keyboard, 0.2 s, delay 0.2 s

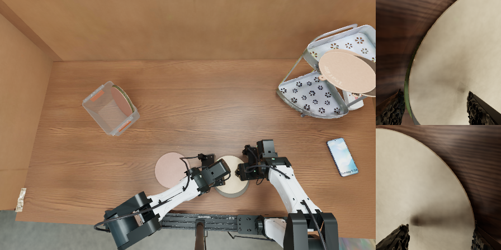R 180 924 46, -33 95 -2, 94 33 12, 52. L 61 923 22, 34 94 5, 93 -34 14, 54. Camera 945, -6 96 27, 100 6 0

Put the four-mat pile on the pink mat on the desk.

R> a8 r13 w5 i1 j3 x1 L> d6 r22 w3 i1 l2
